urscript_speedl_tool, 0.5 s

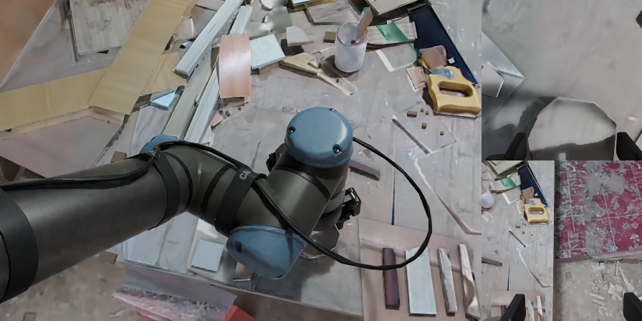R 383 337 205, 10 88 46, 97 2 -24, 88. L 35 725 255, 0 100 0, 93 0 36, 83. Camera 767, -11 86 49, 99 13 0

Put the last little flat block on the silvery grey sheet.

speedl(in_tool([0.000, 0.000, 0.000, 0.00, 0.00, 0.00]), a=5) # right
rq_move(0) # right
speedl(in_tool([0.080, 0.074, -0.069, 0.00, -0.01, 0.62]), a=5) # left
rq_move(55) # left
